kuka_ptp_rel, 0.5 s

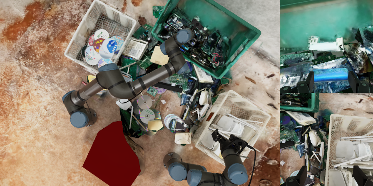R joints -73 -54 -112 -79 83 15, 369 -446 424, 47 1 -88, 0 -100 -1, 88. L joints 55 -32 31 -120 -81 -13, 900 -34 242, 53 -19 -83, -34 -94 0, 68. Camera 324 57 1482, 3 3 -100, 46 -89 -1

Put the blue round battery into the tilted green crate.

L: PTP_REL {A1 0.00, A2 0.01, A3 0.74, A4 -0.75, A5 0.00, A6 0.00}
L: GRIP(27.1)
